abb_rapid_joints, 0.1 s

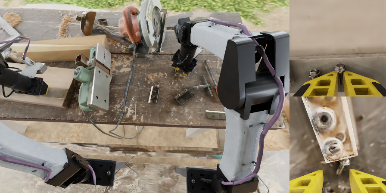R joints 15 132 103 -56 5 49, 447 -121 13, 10 -6 -99, -55 -84 -1, 31. L joints 44 109 75 -48 9 47, 287 474 50, 21 -1 -98, -6 -100 0, 6. Camera 52 3 556, 42 7 -91, 8 -100 -4
T_ROB_R: MoveAbsJ [15.3,131.9,103.1,-56.3,4.8,48.5], vmax, fine, tool0;
T_ROB_R: g_MoveTo 30.7;
T_ROB_L: MoveAbsJ [43.9,108.9,75.0,-47.9,8.7,46.7], vmax, fine, tool0;
T_ROB_L: g_MoveTo 5.9;

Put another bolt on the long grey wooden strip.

T_ROB_R: MoveAbsJ [14.7,133.0,103.9,-56.8,5.8,48.8], vmax, fine, tool0;
T_ROB_R: g_MoveTo 22.0;
T_ROB_L: MoveAbsJ [43.9,109.2,76.4,-49.9,8.9,47.0], vmax, fine, tool0;
T_ROB_L: g_MoveTo 17.8;
